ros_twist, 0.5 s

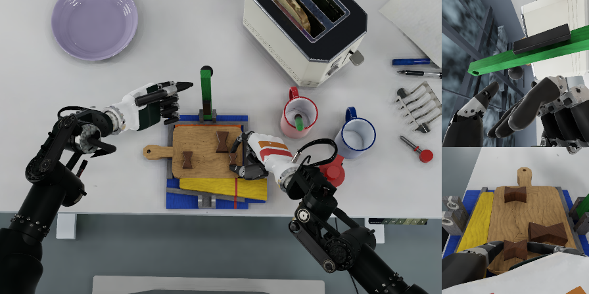R 416 -54 51, -1 82 -57, 100 1 0, 24, tips -50 108 195, -57 155 213, -54 106 159, -75 108 152, -95 111 146. L 538 37 165, 55 -80 26, 37 -5 -93, 42, tips 34 105 189, 38 179 197, 42 129 142, 58 138 132, 77 145 123. Camera 166 -37 1260, 22 1 -97, 3 -100 0

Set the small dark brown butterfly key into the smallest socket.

right_twist: {linear: {x: 0.000, y: 0.000, z: -0.012}, angular: {x: -0.02, y: 0.00, z: -0.02}}
right_gripper: {position: 0.040}
right_thumb: {thumb_x: -0.001, thumb_y: -0.006, thumb_z: 0.002}
right_index: {index_x: 0.000, index_y: 0.008, index_z: 0.001}
right_middle: {middle_x: 0.000, middle_y: 0.000, middle_z: 0.000}
right_ring: {ring_x: 0.000, ring_y: 0.000, ring_z: 0.000}
right_little: {little_x: 0.000, little_y: 0.000, little_z: 0.000}
left_twist: {linear: {x: 0.000, y: 0.000, z: 0.000}, angular: {x: 0.00, y: 0.00, z: 0.00}}
left_gripper: {position: 0.042}
left_thumb: {thumb_x: 0.000, thumb_y: 0.000, thumb_z: 0.000}
left_index: {index_x: 0.000, index_y: 0.000, index_z: 0.000}
left_middle: {middle_x: 0.000, middle_y: 0.000, middle_z: 0.000}
left_ring: {ring_x: 0.000, ring_y: 0.000, ring_z: 0.000}
left_little: {little_x: 0.000, little_y: 0.000, little_z: 0.000}
